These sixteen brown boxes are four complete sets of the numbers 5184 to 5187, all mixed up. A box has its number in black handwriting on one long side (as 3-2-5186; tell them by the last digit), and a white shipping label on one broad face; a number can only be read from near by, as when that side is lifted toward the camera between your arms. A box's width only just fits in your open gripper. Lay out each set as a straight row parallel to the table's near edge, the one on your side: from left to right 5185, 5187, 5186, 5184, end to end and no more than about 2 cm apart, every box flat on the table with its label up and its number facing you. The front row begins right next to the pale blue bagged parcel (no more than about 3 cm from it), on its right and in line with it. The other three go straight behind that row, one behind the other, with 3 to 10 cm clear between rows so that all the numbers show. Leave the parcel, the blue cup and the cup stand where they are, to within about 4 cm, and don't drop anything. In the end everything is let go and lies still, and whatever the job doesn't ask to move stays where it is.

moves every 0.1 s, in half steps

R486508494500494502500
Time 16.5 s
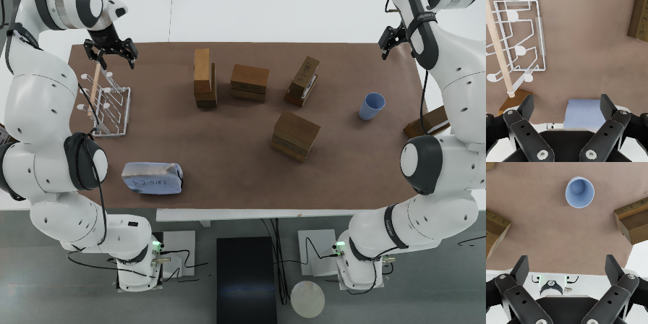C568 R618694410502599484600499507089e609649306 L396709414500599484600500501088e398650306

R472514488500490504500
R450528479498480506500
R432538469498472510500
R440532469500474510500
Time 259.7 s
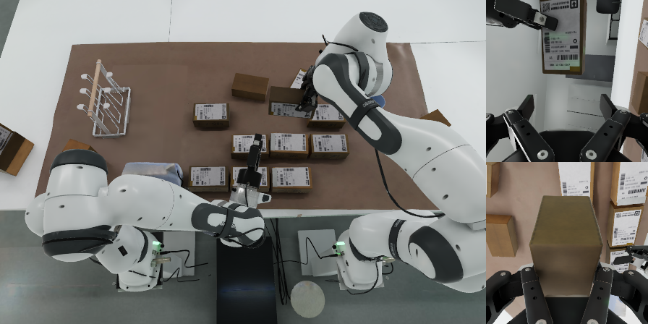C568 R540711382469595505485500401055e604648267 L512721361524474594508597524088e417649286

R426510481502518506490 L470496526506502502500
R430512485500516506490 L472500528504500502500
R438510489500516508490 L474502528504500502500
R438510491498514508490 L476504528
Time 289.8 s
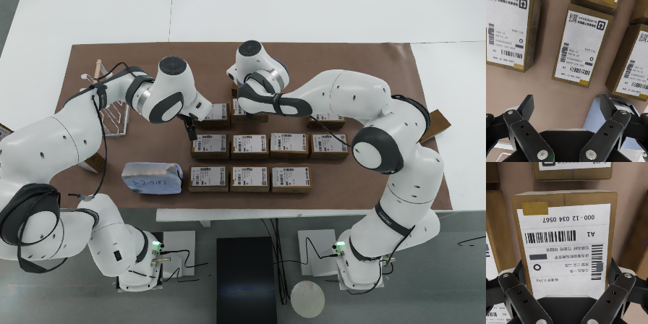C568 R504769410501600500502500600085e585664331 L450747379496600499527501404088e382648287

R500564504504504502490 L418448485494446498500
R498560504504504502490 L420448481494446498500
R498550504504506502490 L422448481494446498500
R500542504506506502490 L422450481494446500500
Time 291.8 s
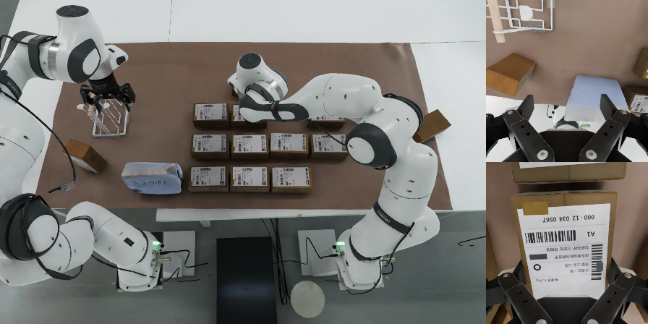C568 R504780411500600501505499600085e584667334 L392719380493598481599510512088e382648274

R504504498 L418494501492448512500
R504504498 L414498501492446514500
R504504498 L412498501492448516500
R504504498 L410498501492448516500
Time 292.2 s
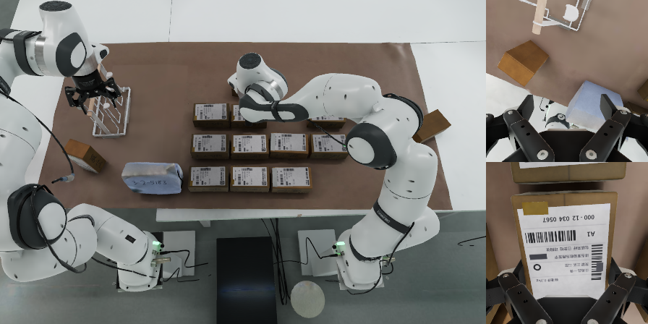C568 R504780411500600501505499600085e584667334 L380719381492597477591516539088e384648277

R504504498 L436498499494464512500
R504504498 L440496499494466510500
R504504498 L444496497494468510500
R504504498 L444496497494470510500
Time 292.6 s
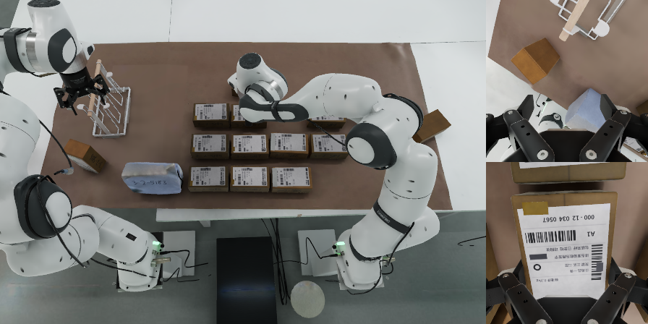C568 R504780411500600501505499600085e584667334 L372719381492596474581522555088e386647280

R504504498 L456496497494478508500
R504504498 L462498496494482508500
R504504498 L466498494494484506500
R504504498 L466498494496484506500
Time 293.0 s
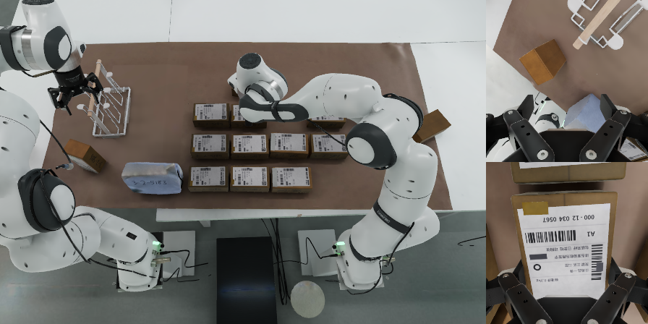C568 R504780411500600501505499600085e584667334 L367719382491596472574525562088e387647283

R504504498 L466496492496486506500
R504504498 L468496492496486506500
R504504498 L470496492496488504500
R504504498 L472496492496488504500
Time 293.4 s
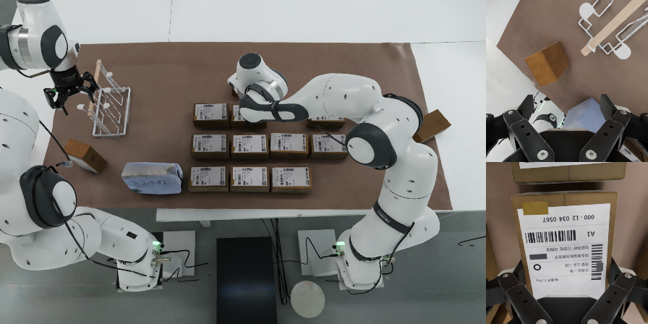C568 R504780411500600501505499600085e584667334 L364719382490595472569527567088e388647284

R504504498 L474498492496490504500
R504504498 L480498492496494502500
R504504498 L486498492496496500500
R504504498 L490498492
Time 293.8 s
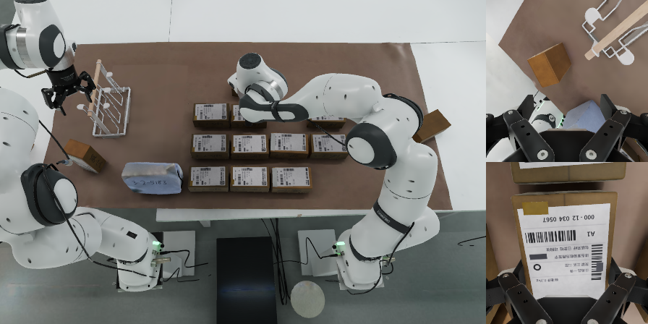C568 R504780411500600501505499600085e584667334 L362719382490595471566528569088e388647285

R504504498 L490498492
R504504498 L492498492
R504504498 L492498494
R504504498 L496498496
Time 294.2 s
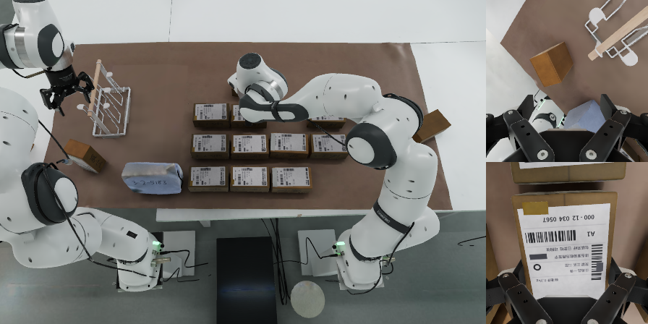C568 R504780411500600501505499600085e584667334 L361718381491595470565529570088e388647285

R504504498
R504504498
R504504498 L476500500498488506500
R504504498 L450500503498472510500
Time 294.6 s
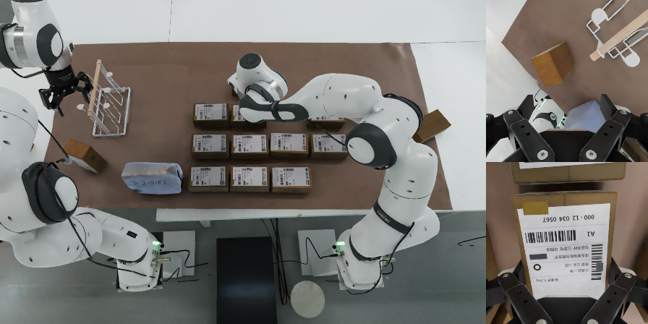C568 R504780411500600501505499600085e584667334 L360718381491595469563530571088e388647286

R504504498 L428500505498458516500
R504504498 L416500507496450520500
R504504498 L414500507496448524500
R504504498 L416500509496446524500
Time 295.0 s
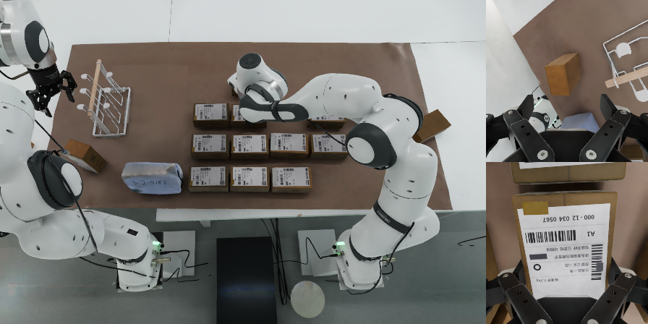C568 R504780411500600501505499600085e584667334 L347718381491594466542535584088e389647291

R504504498 L418502509496448526500
R504504498 L418502509496448526500
R504504498 L416504509496448526500
R504504498 L416504509496448526500
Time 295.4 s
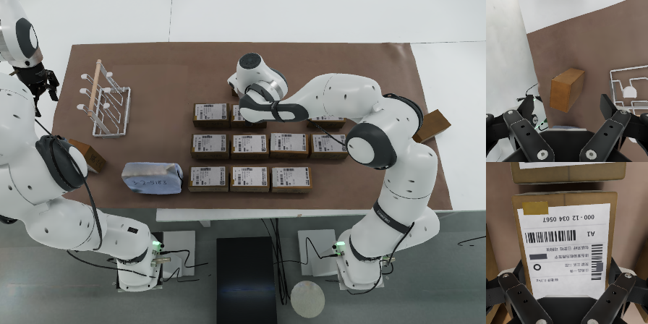C568 R504780411500600501505499600085e584667334 L335719382489592462515539591088e390648299

R504504498 L416506509496448528500
R504504498 L416508509498448528500
R504504498 L418508509498448528500
R504504498 L418510509498448528500
